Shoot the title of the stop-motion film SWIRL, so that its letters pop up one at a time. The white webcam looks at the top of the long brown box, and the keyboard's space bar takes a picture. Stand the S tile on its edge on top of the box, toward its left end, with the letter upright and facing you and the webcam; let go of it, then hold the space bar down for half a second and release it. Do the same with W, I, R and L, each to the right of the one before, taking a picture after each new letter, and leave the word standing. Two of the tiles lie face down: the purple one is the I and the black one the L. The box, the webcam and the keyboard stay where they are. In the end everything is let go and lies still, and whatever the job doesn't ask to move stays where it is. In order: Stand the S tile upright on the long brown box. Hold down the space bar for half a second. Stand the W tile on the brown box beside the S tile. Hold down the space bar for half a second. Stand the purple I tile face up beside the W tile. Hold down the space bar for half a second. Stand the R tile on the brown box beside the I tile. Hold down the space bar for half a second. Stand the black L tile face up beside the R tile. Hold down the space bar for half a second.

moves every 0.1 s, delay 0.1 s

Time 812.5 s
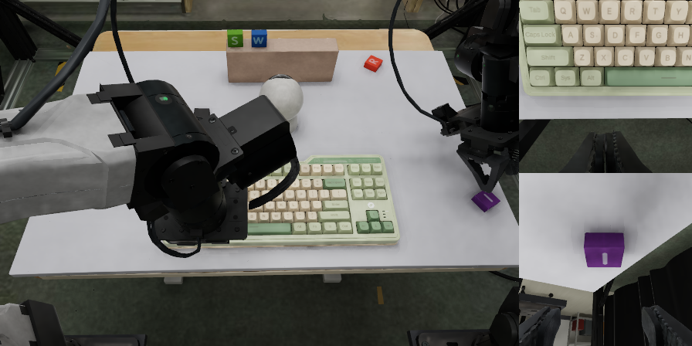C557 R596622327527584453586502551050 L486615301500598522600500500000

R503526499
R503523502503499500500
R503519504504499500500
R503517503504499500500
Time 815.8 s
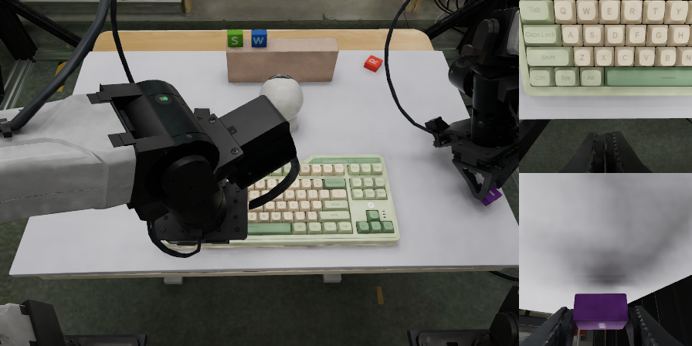C557 R595628328522587456587503549029 L486615301500598522600500500000

R466475526517509509490
R463477529518508509490
R462478530518508509490
R460478534520508509490
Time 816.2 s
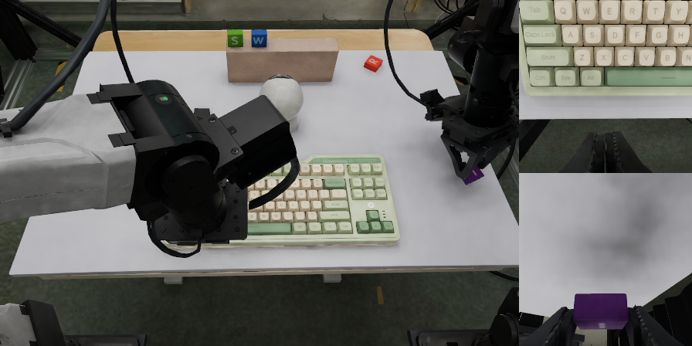C557 R586624336513593466590504543029 L486615301500598522600500500000

R459477538522508509490
R458477540523508509490
R458476542524509509490
R469479533519507507490
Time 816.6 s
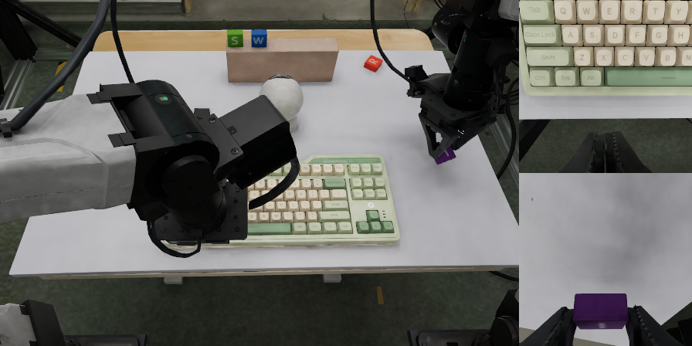C557 R575621344505598479592504538029 L486615301500598522600500500000

R469478534520507507490
R467477537521507508490
R461474542523507508490
R467475536521505508490
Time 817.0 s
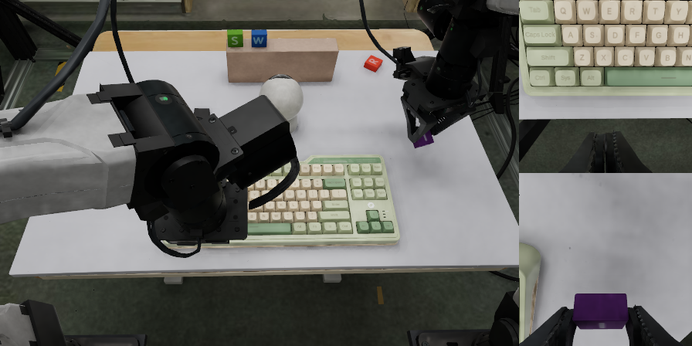C557 R568618350500599490594503533029 L486615301500598522600500500000

R467475537521505508490
R466475538521506508490
R460471543524507508490
R466473537521505507490
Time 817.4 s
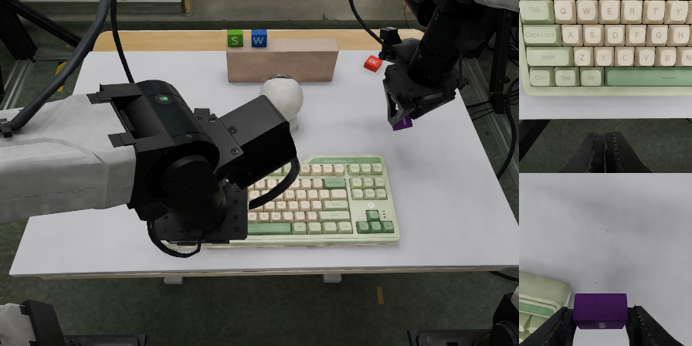C557 R560616357497600501595503530029 L486615301500598522600500500000

R465475538521505508490
R465474540522506508490
R459472545525507508490
R466475538521505507490
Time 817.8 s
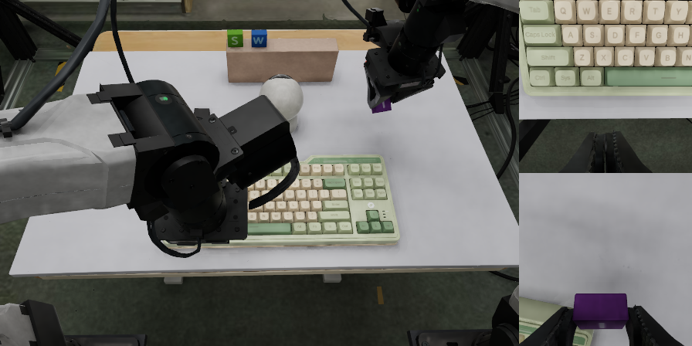C557 R551612363493599514596503526029 L486615301500598522600500500000

R466476540521506507490
R466476543522507507490
R462475547524507507490
R456474548526507507490
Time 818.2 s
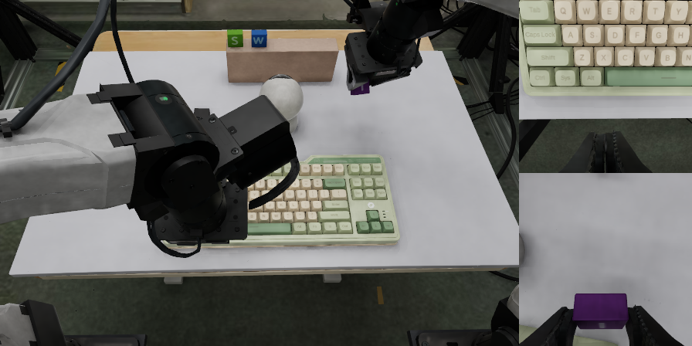C557 R542610370490596527597503522029 L486615301500598522600500500000

R455473549527507507490
R457471550527508507490
R458470551528509507490
R458468551529509507490
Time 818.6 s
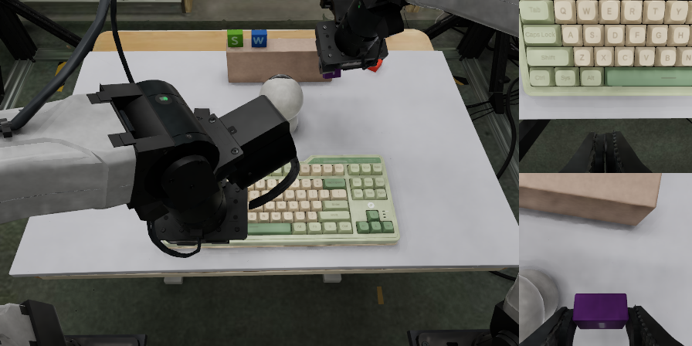C557 R531608379490590542598502518029 L486615301500598522600500500000

R460468548528509507490
R463468545527508508490
R467469541526508508490
R472469537524507507490
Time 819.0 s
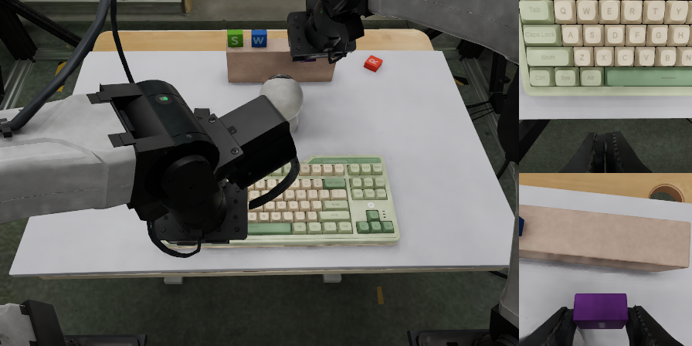C557 R522608387492582557599501514029 L486615301500598522600500500000

R474469534523507507490
R476468531521506507490
R480468526518505507490
R483471524518504506490
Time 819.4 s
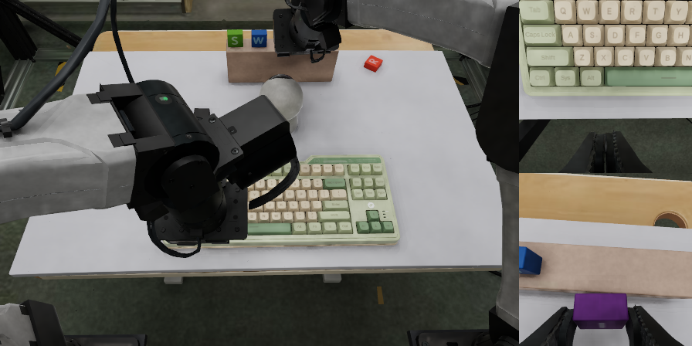C557 R517607392494576565600500510029 L486615301500598522600500500000

R485474522518504505490
R485477521519504504490
R485482519518504503490
R486487517517504502490
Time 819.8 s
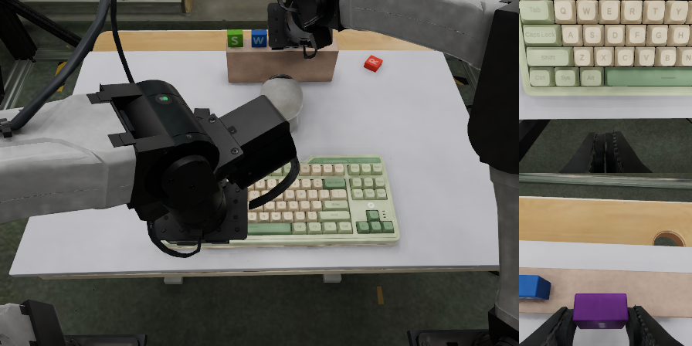C557 R516605395496570572600499507029 L486615301500598522600500500000

R488487515515503502490
R490485513513503503490
R491482511511502504490
R492481510510501504490
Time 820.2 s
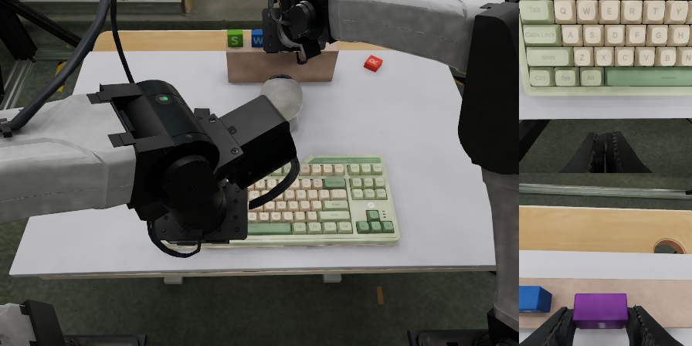C557 R515607396499566575600497504029 L486615301500598522600500500000

R491482509510501504490
R491482508509501504490
R491484507508500504490
R493486506507500504490
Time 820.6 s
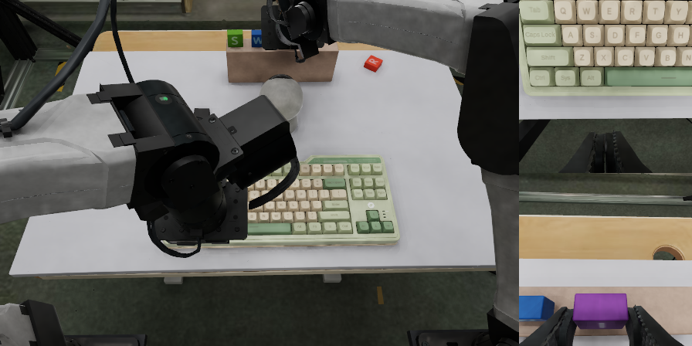C557 R514605397499563577600498504029 L486615301500598522600500500000

R496489505505500503490
R499492503503500502490
R500493502
R500495500
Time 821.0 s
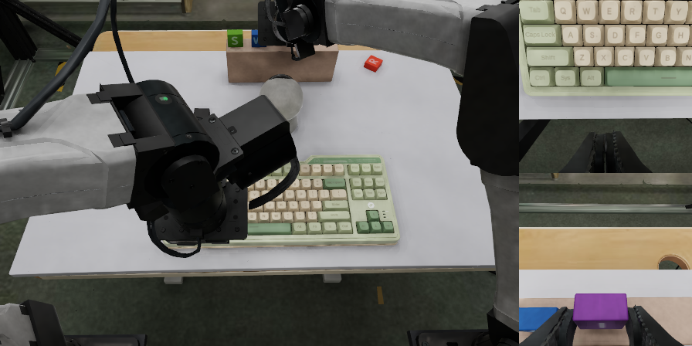C557 R512604398497560580600500504029 L486615301500598522600500500000

R500496500
R501497499
R501497499
R501497499
R501497500
R500497499
R500497500
R500497499
R500497500
R500497500
R501504498
R501510497
R501511497
R499510501502499501490
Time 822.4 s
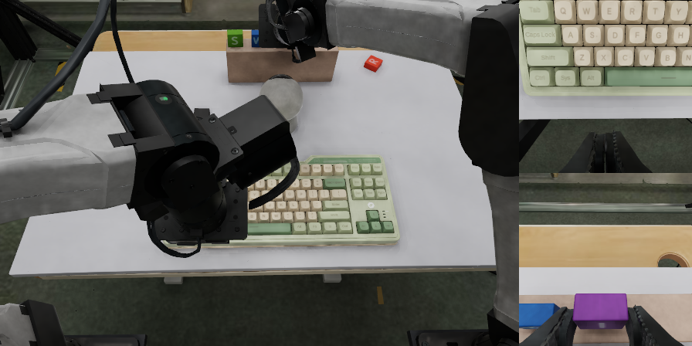C557 R513606397498561579600499504029 L486615301500598522600500500000

R497507503503499502490
R496507504504499502490
R496505504503500502490
R496506504
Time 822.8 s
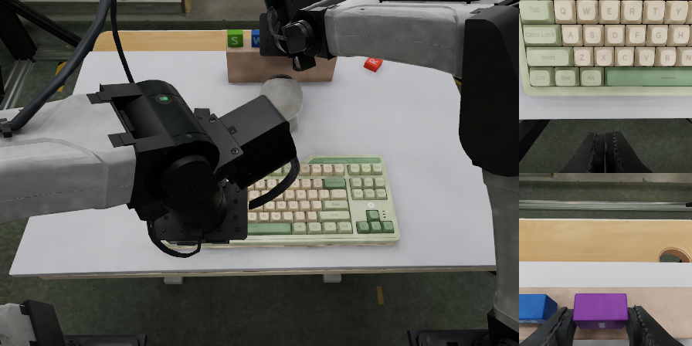C557 R513609397497560580600499504029 L486615301500598522600500500000

R497508503
R498512501500500500490
R499514500
R499512501
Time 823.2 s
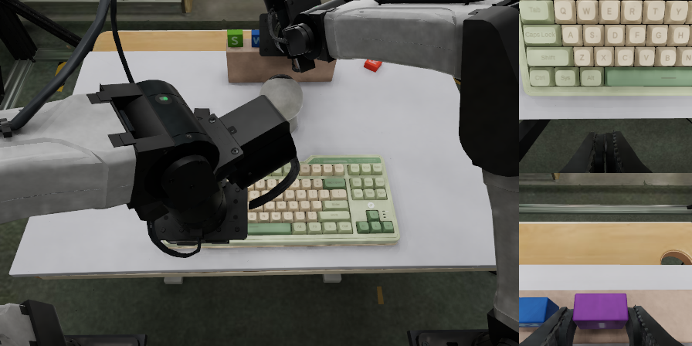C557 R513609398497559580600500504029 L486615301500598522600500500000

R498511501
R498511501
R498510501
R498510501
R499511501
R499511500
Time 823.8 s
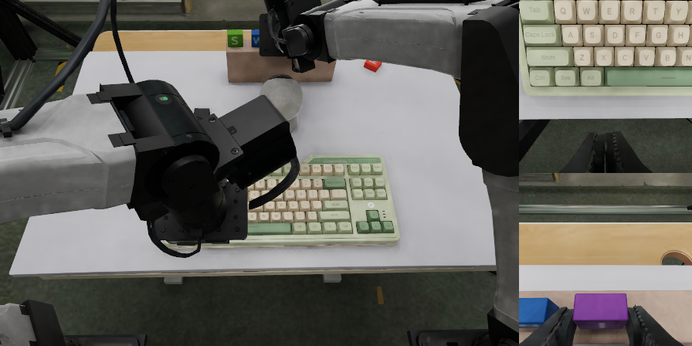C557 R513608398497559581600500504029 L486615301500598522600500500000

R499511500
R499510500
R499507500
R500503500
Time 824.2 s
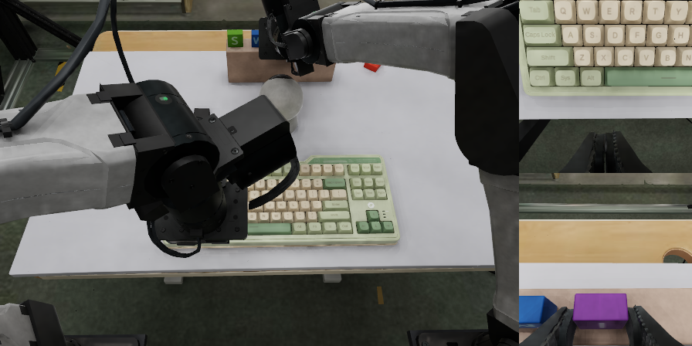C557 R513611398497559580600500504029 L486615301500598522600500500000

hold
hold
R500500499500500500514
R500500500500500500509
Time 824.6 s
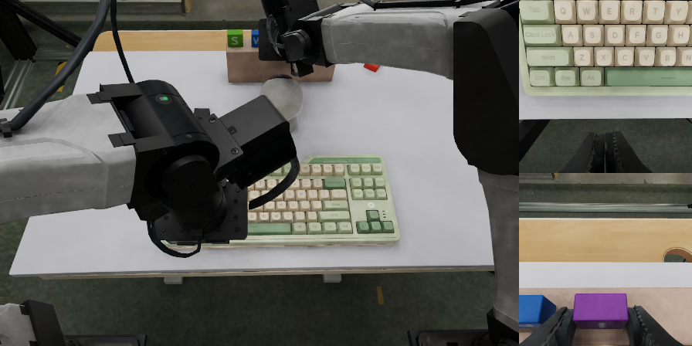C557 R513611398497559580600500504032 L486615301500598522600500500000

R500500500500500500506
R500500500
hold
hold
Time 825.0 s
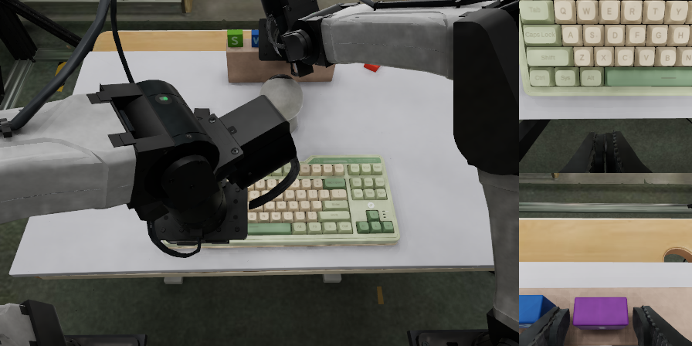C557 R513611398497559580600500504038 L486615301500598522600500500000

hold
R500489500501500501500 L512504508
R500478500503500503500 L525507515
R500479500503500503500 L523506514
R500469499505500504500 L529508517502499497500
R500460499506500504500 L531508518503499496500
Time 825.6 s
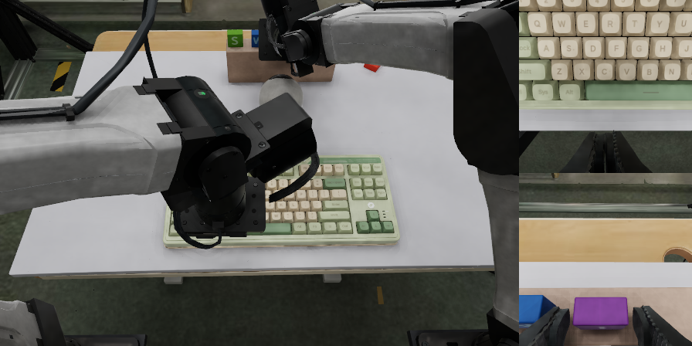C557 R513611398497559580600500504038 L492618304499598521600501500000

R501452499507500505500 L523515513501499498500
R501446499508500506500 L513521507
R501447489507500505500 L504515501
R501450479506500504500 L500510498
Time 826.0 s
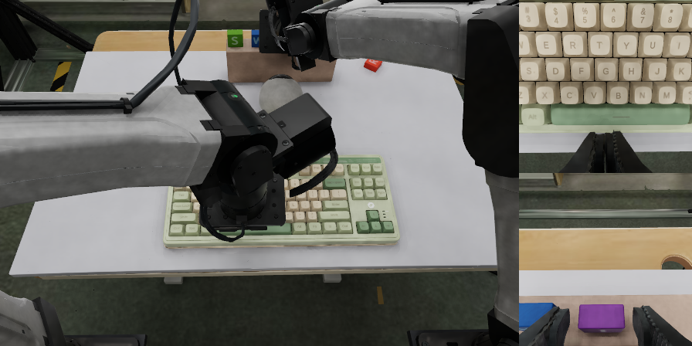C557 R513604398495556583600502504038 L497623308501598522600499500000

R510461478503496500500 L500506499
R519470483501492496500 L500505498
R533481494499488496500 L499505497
R542488502498484497500 L498505497
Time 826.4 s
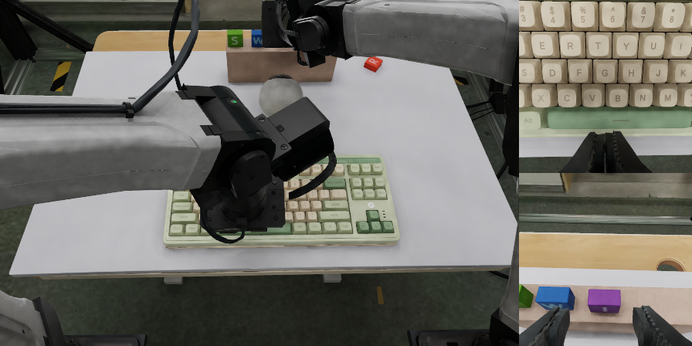C557 R515598391491556582599500511038 L497623308501597522600498501000

R539489506498485499500 L498505497
R534487507500483501512 L498504498
R527486506501480502512 L499503499
R526487504501478502507
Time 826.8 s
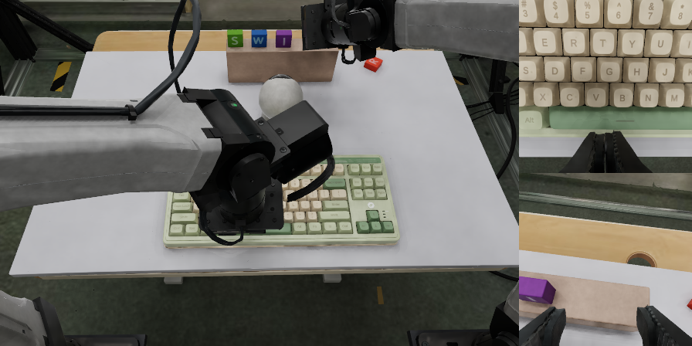C557 R531603394484562577598499522049 L497624307500598522600499501000

R529488506501478502500
R533488506501478502500
R530490505501478501500
R528496503500477500500
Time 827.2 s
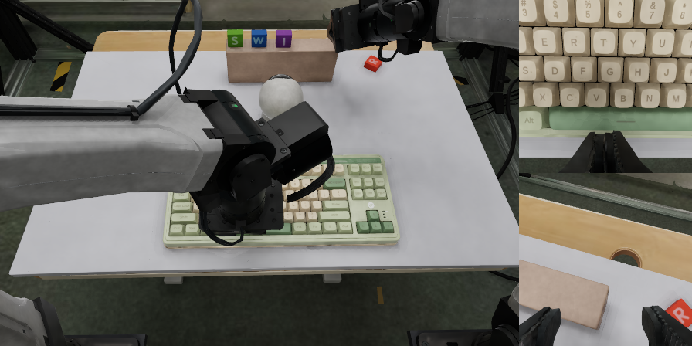C557 R544605398472564572593500536050 L497624307500598522600500501000

R527502502499476500500
R525505503498477500500
R527510504498477499500
R527513503497476499500
